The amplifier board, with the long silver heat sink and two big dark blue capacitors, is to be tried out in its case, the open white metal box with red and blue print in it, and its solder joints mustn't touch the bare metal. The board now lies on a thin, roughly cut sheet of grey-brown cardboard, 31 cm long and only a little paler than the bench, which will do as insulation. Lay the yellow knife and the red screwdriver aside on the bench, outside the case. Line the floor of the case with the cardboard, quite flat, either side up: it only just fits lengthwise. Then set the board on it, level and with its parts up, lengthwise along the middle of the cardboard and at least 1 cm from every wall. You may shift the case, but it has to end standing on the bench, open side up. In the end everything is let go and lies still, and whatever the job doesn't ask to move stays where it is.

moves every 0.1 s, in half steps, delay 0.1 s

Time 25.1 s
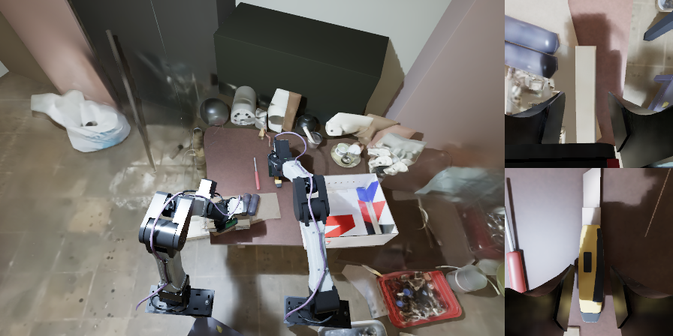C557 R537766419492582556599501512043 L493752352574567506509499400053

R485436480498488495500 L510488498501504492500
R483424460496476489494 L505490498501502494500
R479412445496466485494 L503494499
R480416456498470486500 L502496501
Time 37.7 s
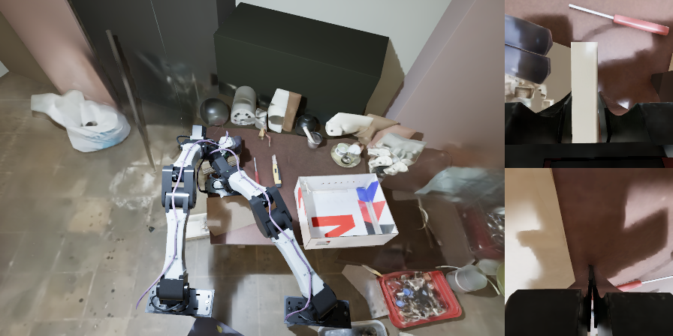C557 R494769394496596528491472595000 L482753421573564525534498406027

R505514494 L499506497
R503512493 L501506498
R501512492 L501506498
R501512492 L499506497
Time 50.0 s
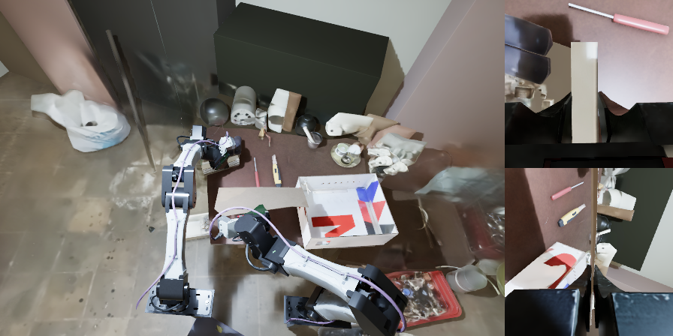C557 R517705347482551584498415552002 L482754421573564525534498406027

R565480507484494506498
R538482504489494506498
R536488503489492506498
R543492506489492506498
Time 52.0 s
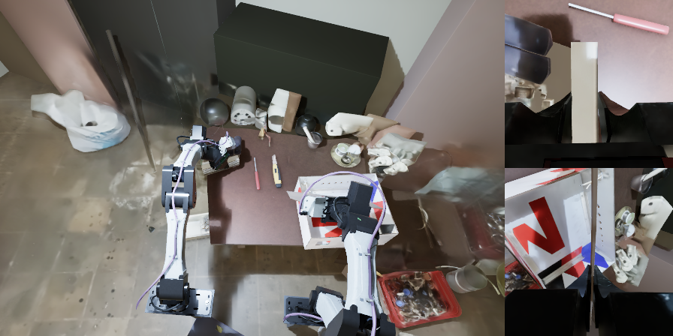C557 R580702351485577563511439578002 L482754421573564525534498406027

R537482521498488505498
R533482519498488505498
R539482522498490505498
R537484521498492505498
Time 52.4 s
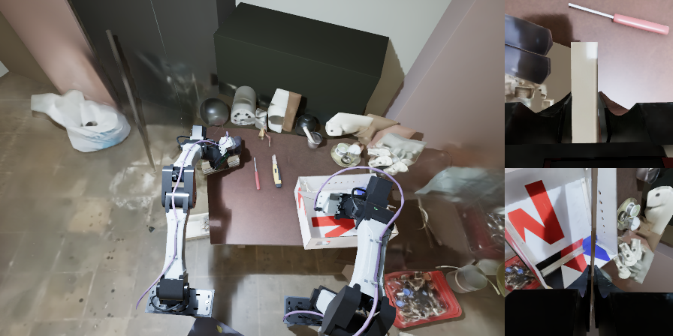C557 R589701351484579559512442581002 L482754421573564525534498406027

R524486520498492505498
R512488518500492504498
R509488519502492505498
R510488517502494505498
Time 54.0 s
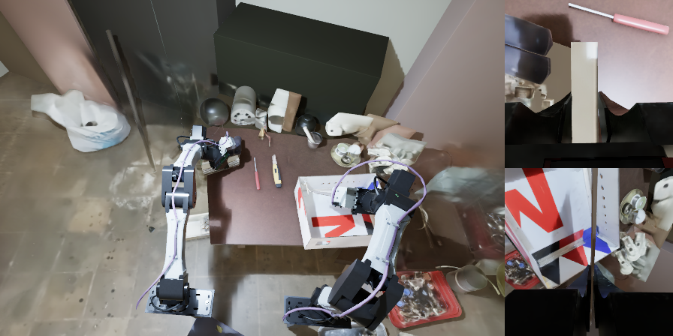C557 R597700353481581555511446583002 L482754421573564525534498406027

R498496505
hold
hold
hold
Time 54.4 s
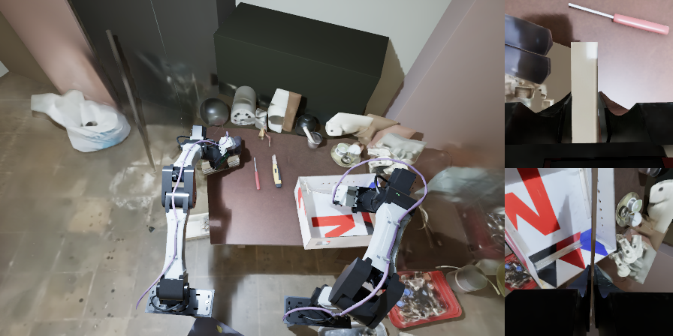C557 R597699354480580556511445583002 L482754421573564525534498406027

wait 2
R497526492497500503498
R494550484492500507498
R497576483492500507498
R500594485494500508498
R505596494499498506498
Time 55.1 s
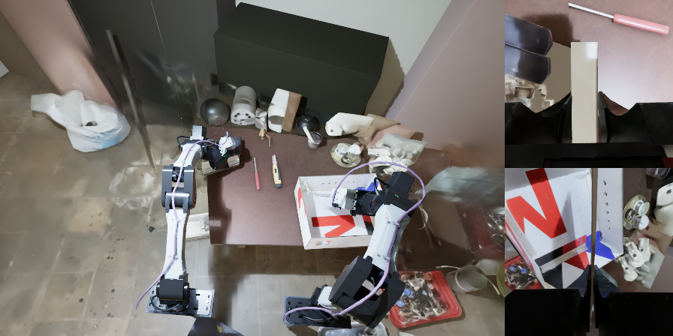C557 R596707351476582552513449585002 L482754421573564525534498406027

R508586501
R510582507506496501498
R509580510508496501498
R510582517510496498498
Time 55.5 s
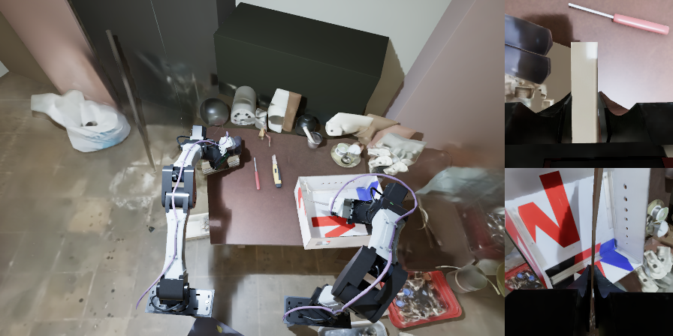C557 R597719351473581552514450586002 L482754421573564525534498406027

R508586521511494496498
R501582533516492494498
R496574542520490494498
R494560548524490491498
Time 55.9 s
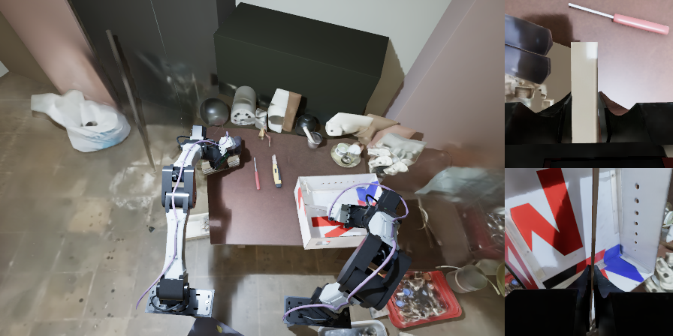C557 R598732354472580554512448584002 L482754421573564525534498406027

R494548552525490489498
R493538554525490489498
R492534551525490489498
R492536547524490491498
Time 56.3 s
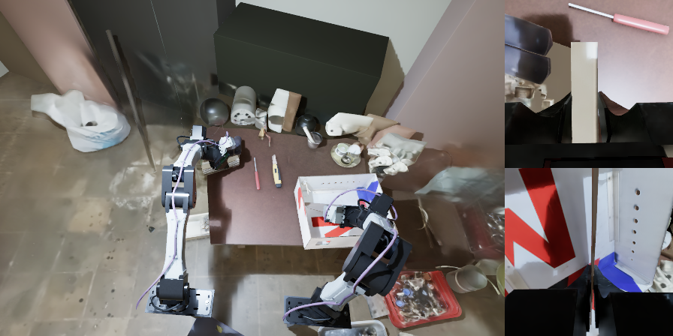C557 R598740361473576559507440580002 L482754421573564525534498406027

R489536543522490490498
R489532535517492492498
R489528526514494493498
R490524517511496494498
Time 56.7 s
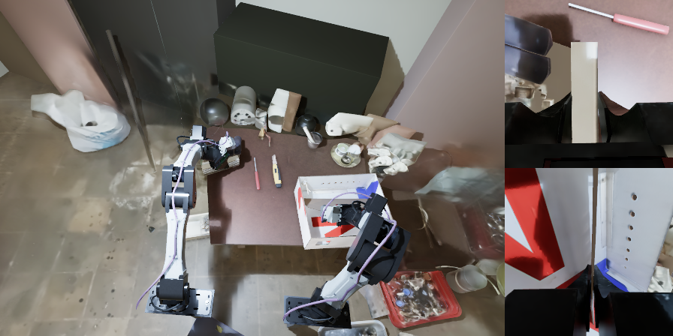C557 R598744367474572564502434575002 L482754421573564525534498406027

R492524514509496495498
R488520508508496497498
R489514504505498498498
R485524489494502504517
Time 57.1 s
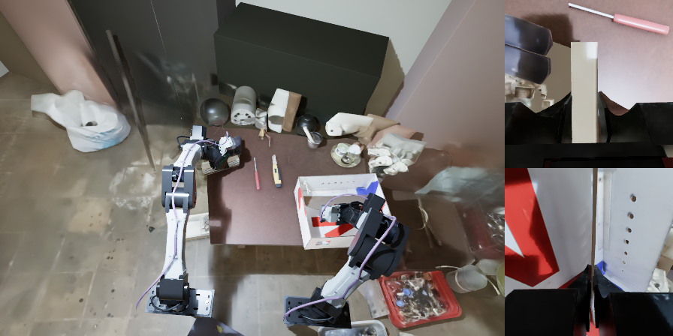C557 R599746369474571566500432573002 L482754421573564525534498406027

R483538475482506512517
R484550467472508514532
R486558463462510516519
R491556465456510515527
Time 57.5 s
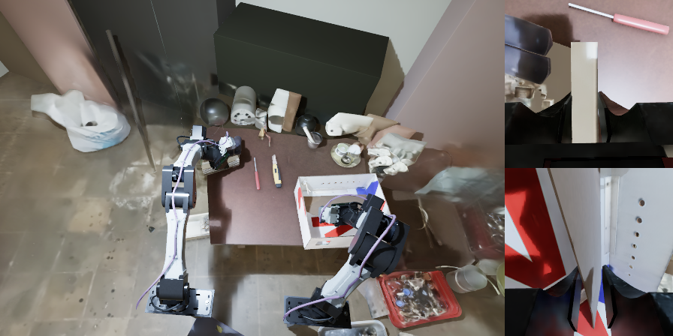C557 R597750366471574560504438578035 L482754421573564525534498406027

R493556466452510514516
R490558463450508515524
R486562459449508517515
R489560456451508516519
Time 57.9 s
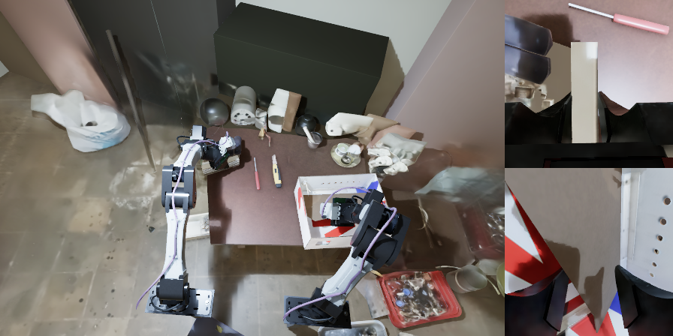C557 R599756367468581548508451587065 L482754421573564525534498406027

R492554455453506512511
R494542454456506506509
R498536451455506502500
R500530450456506500500
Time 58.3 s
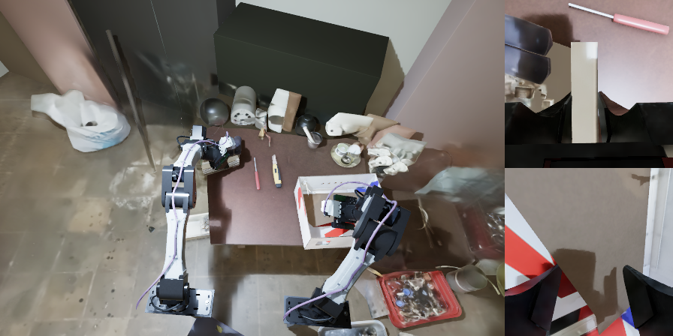C557 R601760365465587536511465593077 L482754421573564525534498406027

R499530447455504497500
R495506452463504499500
R489482456470504500500
R493448466478512501500
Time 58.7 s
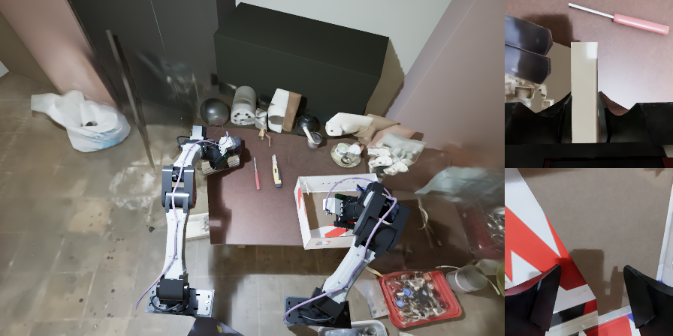C557 R602760363467590526511476596077 L482754421573564525534498406027

R503418479485518500500
R514376489489528500500
R522348495491536500500
R523344478487540505500
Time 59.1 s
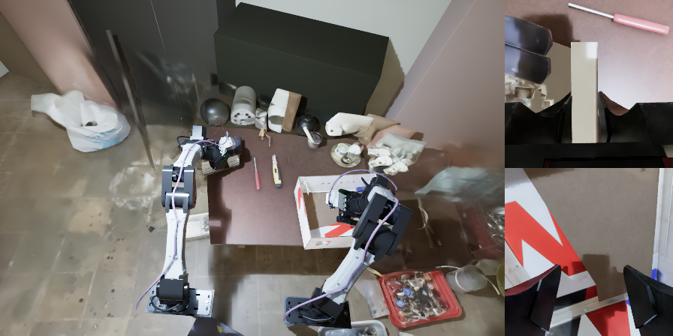C557 R605746366468591528518477596077 L482754421573564525534498406027

R522356455481544509500
R521390433479546517500
R517414427484548521500
R518430429493550525500
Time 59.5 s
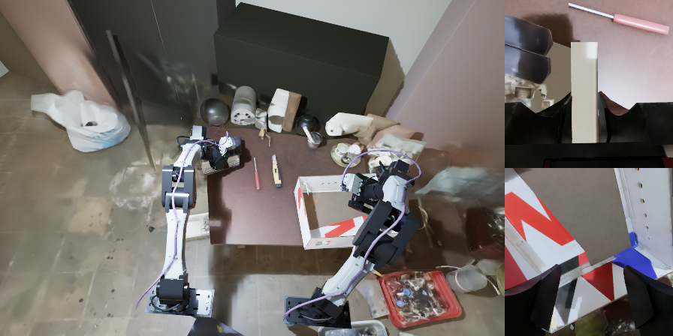C557 R612727364472590533537479590077 L482754421573564525534498406027

R521432439502552525500
R527428449511552525505
R531428455515552524505
R533430456517552525505
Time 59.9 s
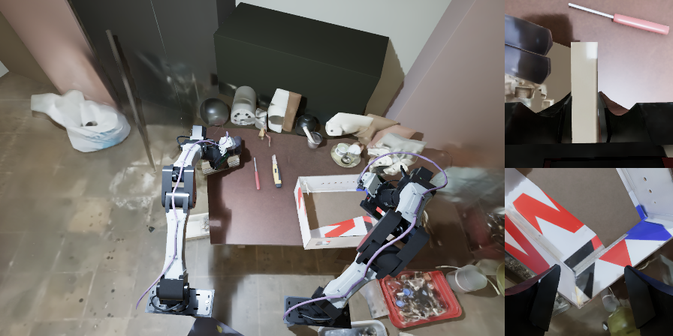C557 R619719356472586543560480577081 L482754421573564525534498406027

R535434456519552526500
R536434459520552524500
R537432462522552523500
R538430464523552521500
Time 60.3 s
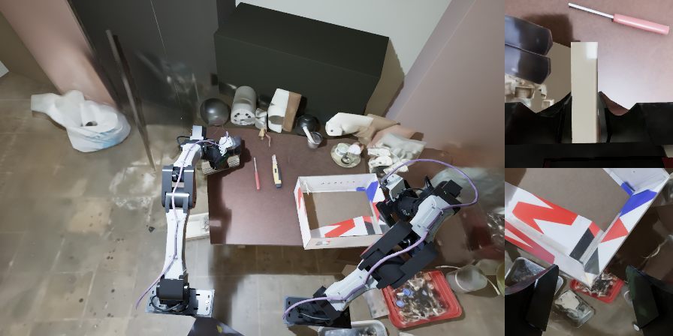C557 R628712348476579557580483557083 L482754421573564525534498406027

R541430468523552521500
R541434472524548520500
R541436477523544517500
R526446490520530509500
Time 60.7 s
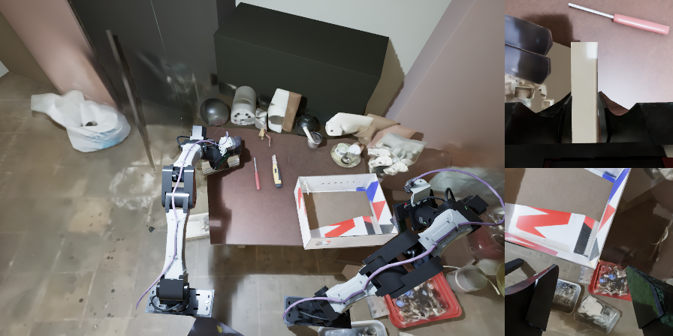C557 R635706342483571568593489534083 L482754421573564525534498406027

R513456501514518504500
R500464509511510500500
R498468510508506497500
R499470508506504496500
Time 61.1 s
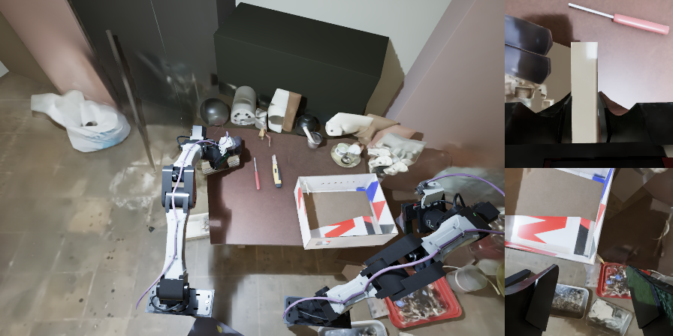C557 R637704341485569571596491528083 L482754421573564525534498406027

R499472508507504494500
R499474506507502494500
R498482504504502495500
R497498501
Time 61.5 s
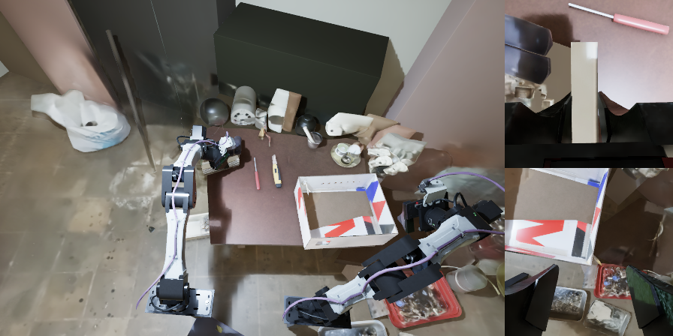C557 R637699342489566574596487526083 L482754421573564525534498406027

R498508499
R498512499
R496512498
R496512498
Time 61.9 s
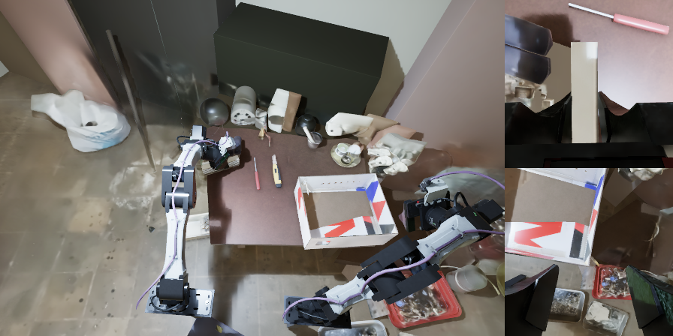C557 R637699342490566574596487525083 L482754421573564525534498406027

R496512498
R496512498
R496510498
R498508499
R500506500
R500504500
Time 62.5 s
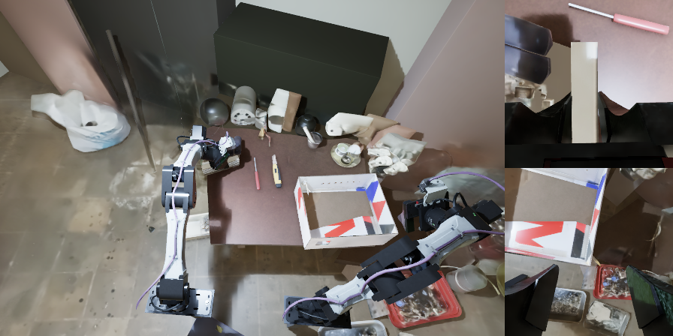C557 R637700342489566574596488525083 L482754421573564525534498406027

R500504500
R500504500
R501504498
R501504498
R501504498
R501504498
R501504498 L507484485500502500490
L516468470500506500490
L526440446500512500490
L538398434506518501490
L549354434513522499490
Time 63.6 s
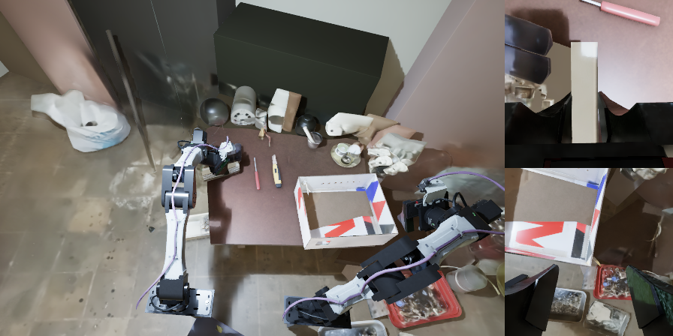C557 R637700342489566574596488525083 L483757412573566519533491406027

L541364461519520497490
L539370456517520497490
L537390438508520497490
L542400407499522497490
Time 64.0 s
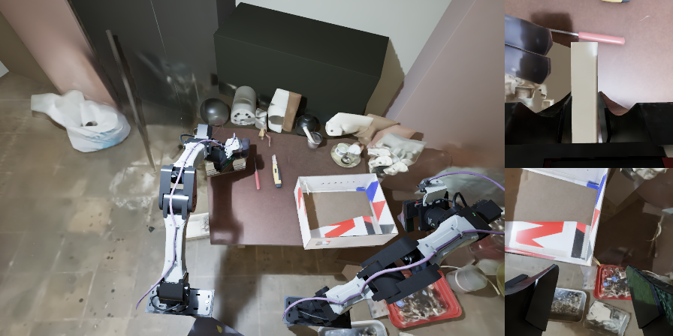C557 R637700342489566574596488525083 L489739408574565518524499403027

L550392398497524497490
L561384398500528496490
L569390408502526495490
L571406414503522493490
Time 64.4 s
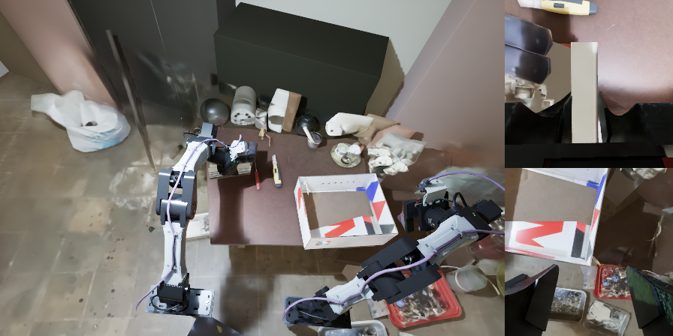C557 R637700342489567574596488525083 L497727396575566510515499401027

L563430423501516494490
L567448429498512495490
L573454439496506494490
L575456446499502493490
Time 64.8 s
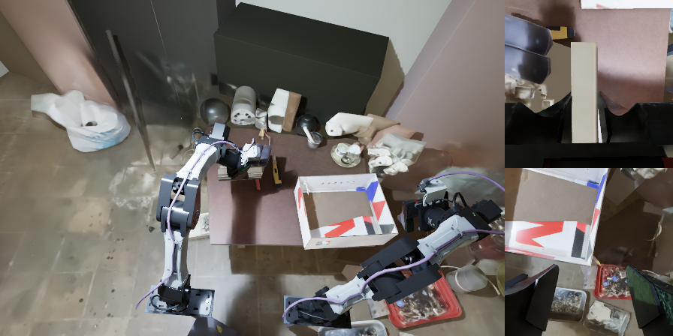C557 R637700342489567574596488525083 L507722386576565503506498400027

L580456457503498493490
L582458469508496493490
L577460480510494493490
L578462482511494494490
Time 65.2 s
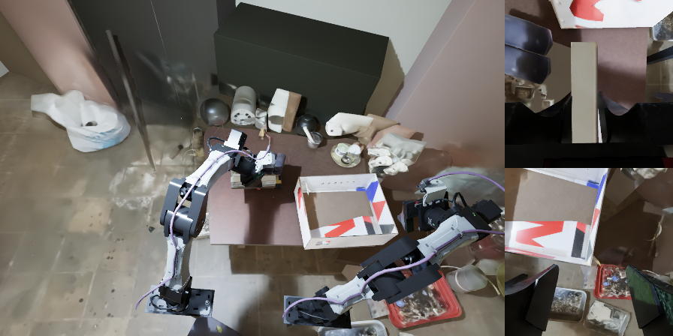C557 R637700342489567574596488525083 L521721378577564500504495400027

L580464483511492496490
L577462484511492496490
L581460486511492494490
L582460488512492492490
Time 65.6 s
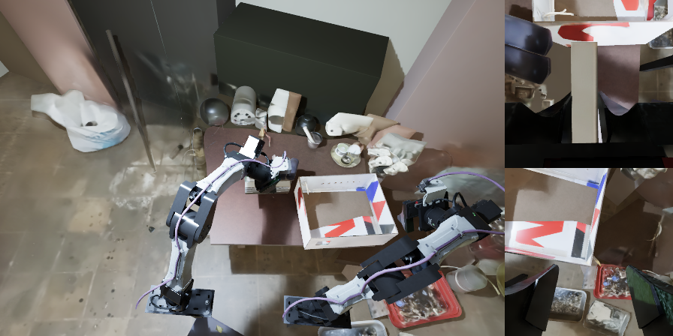C557 R637700342489567574596488525083 L534721373577564499503495400027

L578462491512492492490
L581466490512490492490
L583470491511490494490
L583472495511490494490
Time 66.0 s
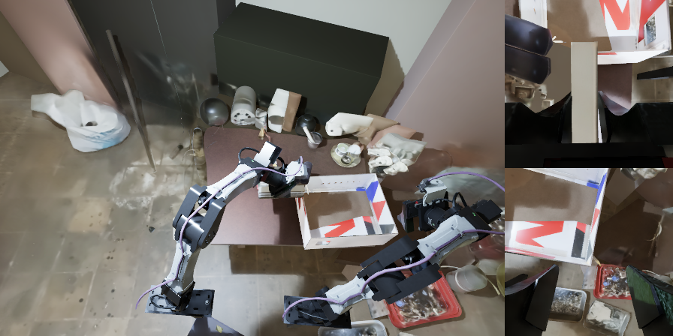C557 R637700342489567574596488525083 L546720367577563500503496400027

L586476499511490494490
L592476504512490492490
L592480510512490492490
L593484507512490492490
